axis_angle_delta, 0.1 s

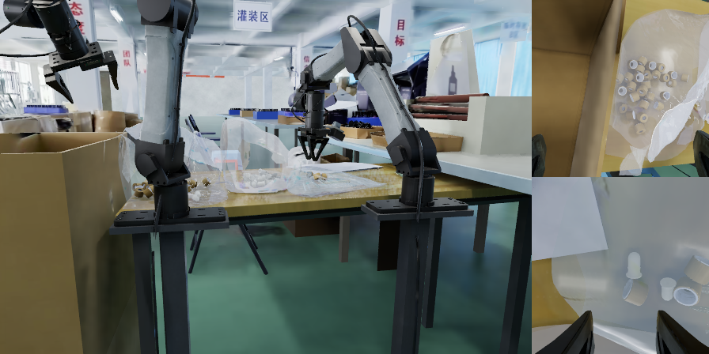R 428 -145 66, 1 4 -100, -98 -19 -1, 42. L 201 430 256, 56 -17 -81, 16 -94 30, 97. Camera -692 178 220, 97 -15 -19, -15 -99 0

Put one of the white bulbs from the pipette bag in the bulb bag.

right position: -0.4 -0.8 -0.1; rotation: -0.81 0.55 -0.22 2.3; gripper: 4.3
left position: 0.0 0.0 0.0; gripper: 9.8
